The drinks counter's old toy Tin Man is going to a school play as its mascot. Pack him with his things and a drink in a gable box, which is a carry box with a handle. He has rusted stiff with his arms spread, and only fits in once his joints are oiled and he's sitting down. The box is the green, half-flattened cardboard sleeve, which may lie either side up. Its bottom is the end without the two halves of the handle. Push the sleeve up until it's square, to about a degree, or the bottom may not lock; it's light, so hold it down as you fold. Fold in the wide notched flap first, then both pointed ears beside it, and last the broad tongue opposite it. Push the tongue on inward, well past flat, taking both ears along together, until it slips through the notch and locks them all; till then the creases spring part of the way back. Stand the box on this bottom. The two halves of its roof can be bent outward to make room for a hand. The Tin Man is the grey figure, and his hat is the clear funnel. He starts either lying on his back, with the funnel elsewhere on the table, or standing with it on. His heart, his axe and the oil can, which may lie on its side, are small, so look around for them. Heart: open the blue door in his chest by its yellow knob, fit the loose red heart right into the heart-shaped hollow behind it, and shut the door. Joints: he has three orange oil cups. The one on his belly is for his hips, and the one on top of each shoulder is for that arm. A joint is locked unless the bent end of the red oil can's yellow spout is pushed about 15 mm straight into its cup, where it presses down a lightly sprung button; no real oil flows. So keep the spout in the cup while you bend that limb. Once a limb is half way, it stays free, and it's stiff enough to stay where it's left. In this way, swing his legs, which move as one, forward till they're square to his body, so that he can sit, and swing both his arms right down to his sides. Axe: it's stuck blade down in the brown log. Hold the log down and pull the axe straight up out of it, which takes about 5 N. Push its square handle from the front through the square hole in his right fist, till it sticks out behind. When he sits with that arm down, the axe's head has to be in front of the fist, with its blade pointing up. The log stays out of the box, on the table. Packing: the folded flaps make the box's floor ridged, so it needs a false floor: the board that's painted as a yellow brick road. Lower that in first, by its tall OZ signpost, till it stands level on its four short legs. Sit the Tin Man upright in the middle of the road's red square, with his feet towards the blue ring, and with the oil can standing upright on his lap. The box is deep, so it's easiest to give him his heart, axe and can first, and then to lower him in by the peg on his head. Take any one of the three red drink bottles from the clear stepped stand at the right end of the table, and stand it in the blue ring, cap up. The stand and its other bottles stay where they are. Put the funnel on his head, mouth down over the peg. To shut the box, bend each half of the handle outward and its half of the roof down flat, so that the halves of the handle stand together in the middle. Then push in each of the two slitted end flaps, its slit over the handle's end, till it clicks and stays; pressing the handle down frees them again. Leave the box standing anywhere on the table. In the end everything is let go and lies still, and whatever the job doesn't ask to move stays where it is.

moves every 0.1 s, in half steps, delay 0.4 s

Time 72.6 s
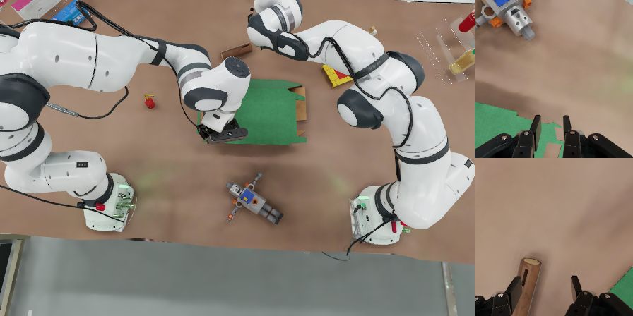C575 R521749437502599516570510430062e589653330 L474737335479593469411469466030e387616320

R542480278512406457494 L353500582457432453500
R540478279513404460489 L352500575466432448500e386508485
R539478281514404463494 L351500572474432445500
R537478280513402464489 L352500573485430443500
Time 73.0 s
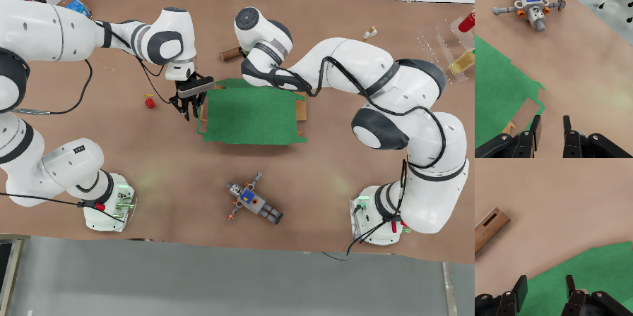C575 R523746407522594527593489465050e589636312 L452737355512580442422471445030e372617323

R537478280513400466494 L352500573492428444500
R541478282514400469487 L353500576502426446500
R542476285513398471493 L354502578510426448500
R545474288515398471487 L360524565507448464500
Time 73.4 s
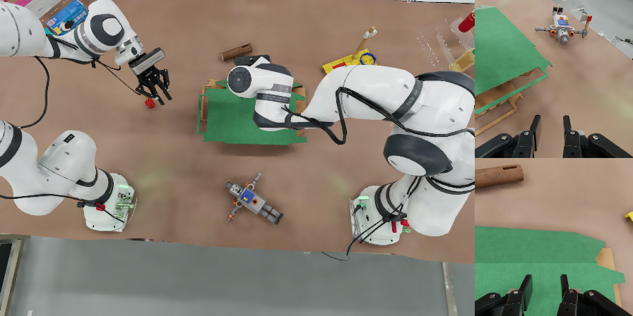C575 R525744378526585545594468506039e596623297 L428737371555563445441483421030e354618321

R545472293516398472494 L365546550503472479500
R548474296519396471487 L417540529498490490500
R549476299521396472493 L462528516
R553486303523396473487 L497514503494506499500
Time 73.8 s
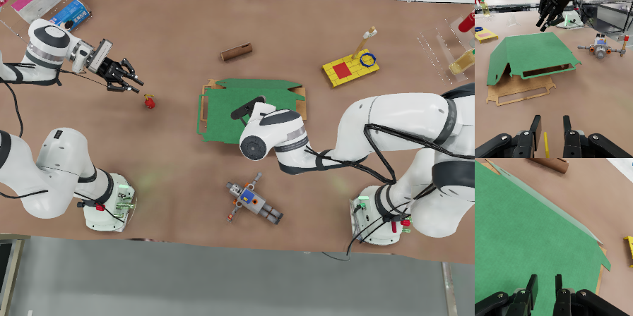C575 R527743347515578561575451544026e608615286 L402737384585546475472500404030e338622315

R557496309524398475494 L506512496494508504500
R561512315524398475487 L504512491493508506500
R563526320523396477493 L499514488492506508500
R564542323523396477494 L494514489492506508500
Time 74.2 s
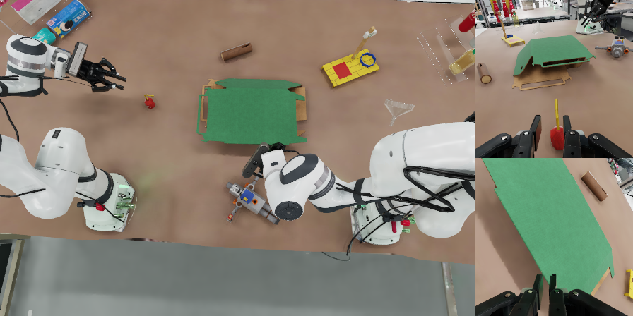C575 R530741316492572569538438568013e621611278 L392740388590540483479504402030e327628314

R565554326523396477500 L494514489492504508500
R562572333525396478500 L494514489492504508500
R560588338522394479500 L495514487492504508500
R545630371519412482500 L495514487492504508500
